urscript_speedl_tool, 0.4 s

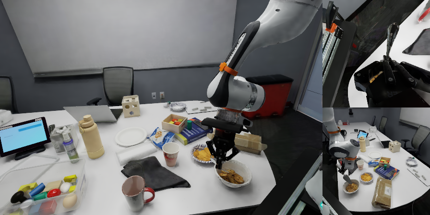R 191 480 461, -25 87 -42, -75 10 65, 7. Camera 630, -3 42 91, 100 7 0

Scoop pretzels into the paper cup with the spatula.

speedl(in_tool([0.000, 0.000, 0.001, 0.00, 0.01, 0.00]), a=5)
rq_move(254)
